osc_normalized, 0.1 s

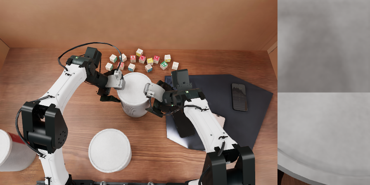R 363 -86 145, 25 63 -74, 96 -27 9, 95. L 404 53 140, -7 -68 -73, -99 16 -5, 96. Camera 75 -44 856, 41 2 -91, 3 -100 -1

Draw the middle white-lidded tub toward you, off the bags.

[-0.097, -0.029, 0.007, 0.001, 0.017, -0.047, -0.96, -0.057, -0.026, 0.000, 0.009, 0.022, -0.044, -0.99]
